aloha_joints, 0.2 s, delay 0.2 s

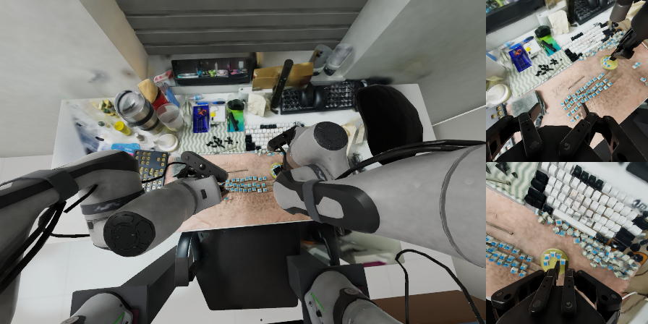R joints 13 23 -1 -145 1 168 -17, 433 -265 33, 0 0 -100, 45 -89 0, 15. L joints 122 -18 -155 -145 48 189 -52, 398 9 121, 33 -24 -91, -58 -82 1, 88. Camera 320 -65 714, 21 -5 -98, -7 -100 4
[2.121, -0.322, -2.711, -2.539, 0.845, 3.307, -0.899, 1.00, 0.232, 0.407, -0.013, -2.536, 0.023, 2.935, -0.291, 0.17]

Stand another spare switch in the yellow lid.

[2.121, -0.322, -2.711, -2.539, 0.845, 3.307, -0.899, 1.00, 0.235, 0.331, -0.016, -2.561, 0.020, 2.884, -0.286, 0.21]
